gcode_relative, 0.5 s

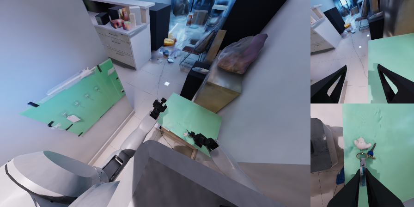R 432 -178 65, 25 33 -91, 97 -17 20, 14. L 580 227 210, 90 6 -44, -7 -96 -29, 80. Base. Head 25 57. Camera 129 79 933, 49 23 -84, 43 -90 0

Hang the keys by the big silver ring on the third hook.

T1 G91 G1 X-7.2 Y-9.5 Z38.9 A10.5 B-3.1 C-13.2 S0.0
T2 G91 G1 X-25.7 Y-63.8 Z-6.7 A7.4 B-11.0 C-7.0 S70.0
M100 (base) 0.2 0.0 0.1
